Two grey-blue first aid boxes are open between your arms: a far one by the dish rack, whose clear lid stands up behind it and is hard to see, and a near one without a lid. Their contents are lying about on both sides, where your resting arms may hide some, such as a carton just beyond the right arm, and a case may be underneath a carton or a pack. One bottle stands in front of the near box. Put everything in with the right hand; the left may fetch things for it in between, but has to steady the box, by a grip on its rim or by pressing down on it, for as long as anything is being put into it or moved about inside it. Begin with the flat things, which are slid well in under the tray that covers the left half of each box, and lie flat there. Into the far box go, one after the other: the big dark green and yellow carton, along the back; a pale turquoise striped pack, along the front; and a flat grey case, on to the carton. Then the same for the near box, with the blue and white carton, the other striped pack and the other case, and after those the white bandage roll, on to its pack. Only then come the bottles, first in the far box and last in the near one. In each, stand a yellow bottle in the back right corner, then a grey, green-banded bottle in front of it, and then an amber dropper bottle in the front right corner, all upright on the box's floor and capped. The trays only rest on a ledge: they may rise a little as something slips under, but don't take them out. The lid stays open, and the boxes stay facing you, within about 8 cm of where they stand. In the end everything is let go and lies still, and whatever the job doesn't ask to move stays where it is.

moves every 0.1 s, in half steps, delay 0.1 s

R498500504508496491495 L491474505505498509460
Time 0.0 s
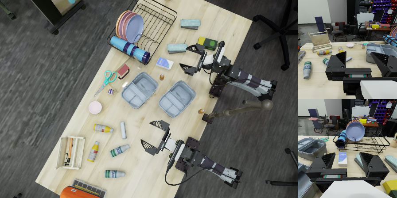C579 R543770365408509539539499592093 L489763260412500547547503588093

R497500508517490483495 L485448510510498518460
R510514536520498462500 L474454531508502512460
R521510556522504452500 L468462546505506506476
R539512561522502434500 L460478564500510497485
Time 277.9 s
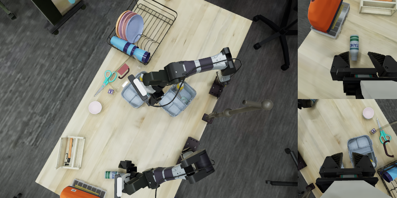C579 R488760300454583469445501584036 L449795201428570498499501600073

R501504502 L476472494503504513500
L479472500503506510500
L480472501503506510500
L482474500503504510500
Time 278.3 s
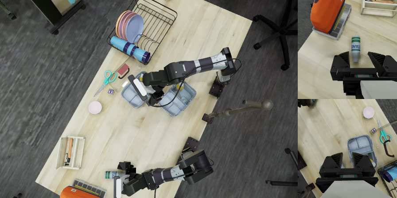C579 R488761300454583469445501584036 L448794200427569498499502600073

L486478502503504510500
L487482500502504509500
L490484501502504506500
L490488501
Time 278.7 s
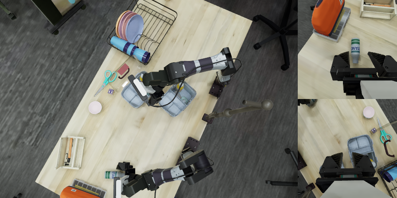C579 R488761300454583469445501584036 L446792200425566500500500600073

L496494501
hold
L504506502
L503506500
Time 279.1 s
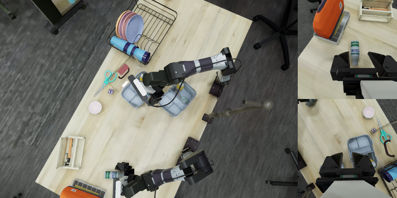C579 R488761300454583469445501584036 L445791200424565501501500600073

L504506499
L504506499
L503504500
L503504500
L503504500
L503504500
L492508497497500503500
L481512493497500508500
L470530489495500510500
L464546489495500510500
L472560492497500505500
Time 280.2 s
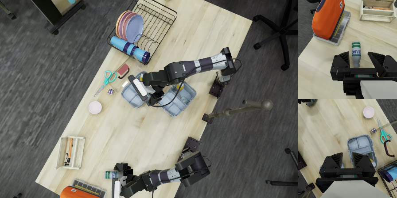C579 R488761300454583469445501584036 L442795199424564501501500600073

L482566497
L494552502498500501500
L502540506500500500500
L500518506
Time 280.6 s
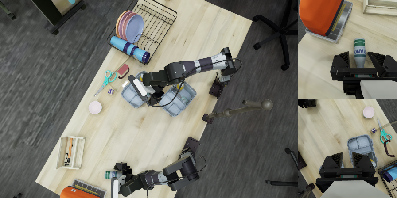C579 R488761300454583469445501584036 L441806198425566501501499600073

L498506504
L500502506
L502504506
L502504506
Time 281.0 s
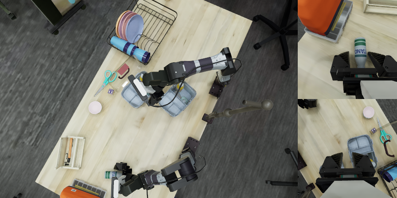C579 R488761300454583469445501584036 L441807198425566501501500600073

L502506506
L502504506
L501502502
L500502500
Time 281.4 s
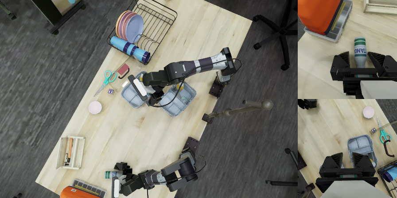C579 R488761300454583469445501584036 L441807198424565501501500600073

hold
hold
hold
hold
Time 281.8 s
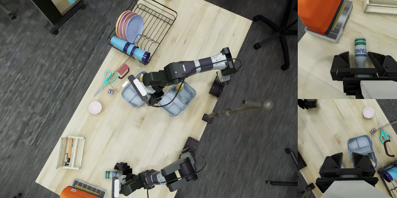C579 R488761300454583469445501584036 L441808198424565500501500600073

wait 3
L501502502502502499460
L501502502500502500460
L501500502500502500460
L501500502500500500461
